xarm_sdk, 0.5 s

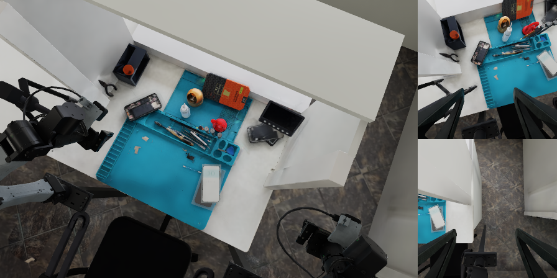R 275 -445 317, 46 1 -89, 0 -100 -1, 98. L 279 279 282, 47 -12 -88, -25 -97 0, 83. Camera 236 -111 1098, 18 8 -98, 42 -91 0
right.set_servo_cartesian([275.5, -445.0, 317.3, -179.2, -27.1, -0.1])
right.set_gripper_position(850)
left.set_servo_cartesian([278.7, 278.6, 282.0, 179.8, -28.9, -14.2])
left.set_gripper_position(720)

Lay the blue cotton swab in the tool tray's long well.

left.set_servo_cartesian([281.3, 211.4, 240.1, 180.9, -27.6, -33.0])
left.set_gripper_position(620)
